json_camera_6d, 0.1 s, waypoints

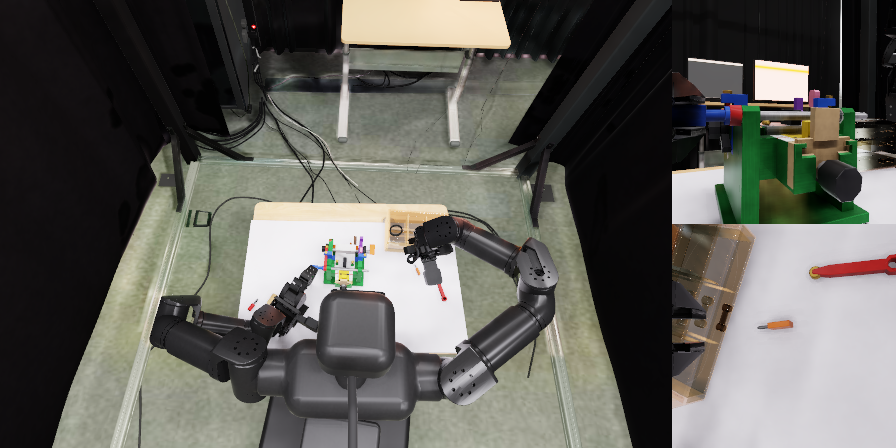R 282 100 1325, 2 23 97, -98 22 -3, 16. L -81 160 1293, 55 -74 39, -1 46 89, 18. Camera 1337, 1 -46 -89
{"right": {"position": [0.282, 0.100, 1.325], "rotation": [0.217, 0.949, -0.229, -0.976, 0.216, -0.031], "gripper": 0.016}, "left": {"position": [-0.081, 0.160, 1.293], "rotation": [0.834, 0.491, -0.250, -0.006, 0.461, 0.887], "gripper": 0.018}}

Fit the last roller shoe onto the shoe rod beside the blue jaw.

{"right": {"position": [0.376, 0.194, 1.321], "rotation": [0.229, 0.883, -0.409, -0.973, 0.206, -0.100], "gripper": 0.016}, "left": {"position": [-0.080, 0.160, 1.292], "rotation": [0.836, 0.490, -0.247, -0.007, 0.460, 0.888], "gripper": 0.000}}
